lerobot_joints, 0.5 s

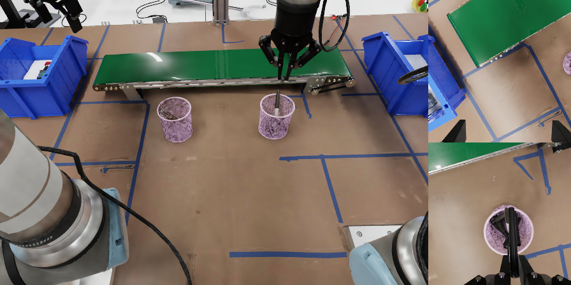R joints 104 -92 113 -112 -90 29, 407 -133 200, -1 0 -100, -25 -97 0, 12. L joints -74 -84 -104 -80 88 45, 477 360 293, 4 -3 -100, -49 -87 0, 89. Camera -123 23 614, 63 1 -78, -1 -100 -3
{"right_j1.pos": 104.5, "right_j2.pos": -92.2, "right_j3.pos": 113.2, "right_j4.pos": -111.9, "right_j5.pos": -90.4, "right_j6.pos": 29.0, "right_grip.pos": 14, "left_j1.pos": -74.1, "left_j2.pos": -83.6, "left_j3.pos": -104.1, "left_j4.pos": -79.8, "left_j5.pos": 88.0, "left_j6.pos": 45.5, "left_grip.pos": 100}

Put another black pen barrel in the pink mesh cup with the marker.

{"right_j1.pos": 103.4, "right_j2.pos": -93.8, "right_j3.pos": 115.0, "right_j4.pos": -109.8, "right_j5.pos": -89.3, "right_j6.pos": 27.9, "right_grip.pos": 0, "left_j1.pos": -74.1, "left_j2.pos": -83.6, "left_j3.pos": -104.1, "left_j4.pos": -79.8, "left_j5.pos": 88.0, "left_j6.pos": 45.5, "left_grip.pos": 100}
